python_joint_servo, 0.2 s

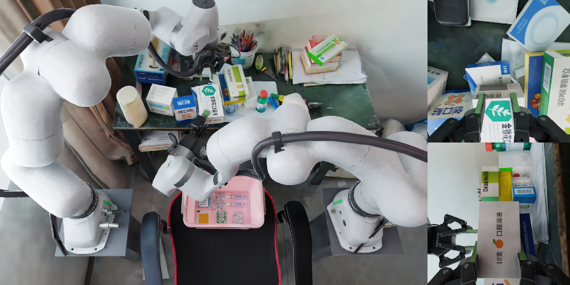R joints 75 64 11 -79 -82 72 -124, 344 56 78, 88 -47 1, 0 -2 -100, 49. L joints -36 25 -5 -104 3 129 -48, 494 58 137, 0 1 -100, 13 -99 -1, 38. Camera -264 27 1083, 44 0 -90, 0 -100 -1
right.servo_j([1.302, 1.110, 0.184, -1.385, -1.425, 1.250, -2.167])
right.gripper.move(0.049)
left.servo_j([-0.627, 0.440, -0.086, -1.812, 0.057, 2.247, -0.831])
left.gripper.move(0.038)

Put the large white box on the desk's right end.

right.servo_j([1.302, 1.109, 0.184, -1.386, -1.425, 1.250, -2.168])
right.gripper.move(0.009)
left.servo_j([-0.618, 0.403, -0.086, -1.805, 0.043, 2.206, -0.848])
left.gripper.move(0.039)
